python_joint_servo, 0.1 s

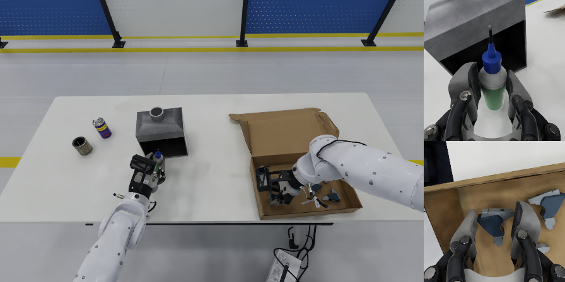R joints -4 -53 -24 -71 -26 -45 26, 443 -156 41, -8 42 -90, 99 -4 -11, 47. L joints 84 -72 -76 -85 88 0 4, 545 221 113, 97 -22 -11, -24 -94 -26, 34. Camera 145 25 774, 58 2 -81, 1 -100 -2
right.servo_j([-0.075, -0.928, -0.417, -1.232, -0.460, -0.788, 0.453])
right.gripper.move(0.047)
left.servo_j([1.467, -1.260, -1.321, -1.480, 1.528, -0.005, 0.075])
left.gripper.move(0.034)

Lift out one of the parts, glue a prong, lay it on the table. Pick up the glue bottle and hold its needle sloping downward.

right.servo_j([-0.049, -0.895, -0.405, -1.267, -0.256, -0.722, 0.561])
right.gripper.move(0.004)
left.servo_j([1.479, -1.229, -1.278, -1.547, 1.662, 0.069, 0.028])
left.gripper.move(0.000)
